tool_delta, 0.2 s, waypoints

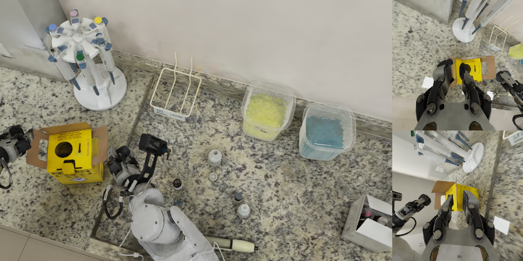R -204 975 350, -50 30 81, 56 83 3, 21. L -410 924 373, 18 68 71, 96 -27 1, 14. Camera 1146, 0 92 38, 100 0 0

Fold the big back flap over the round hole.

R498497499501499500501 L508514503501493506496
